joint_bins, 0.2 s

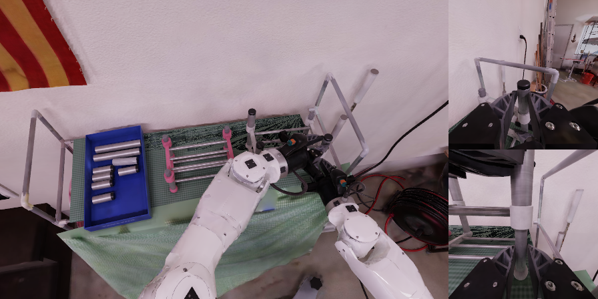R joints -71 -58 62 -97 44 22 -28, 614 -207 40, 97 1 -25, 1 -100 0, 16. L joints -3 -87 31 -46 -111 -9 -31, 614 -200 148, 33 -92 -19, -94 -35 5, 21. Camera 264 126 813, 49 -8 -87, -16 -99 0

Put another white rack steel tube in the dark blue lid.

128 128 128 128 128 128 128 0 121 131 126 122 126 133 130 0
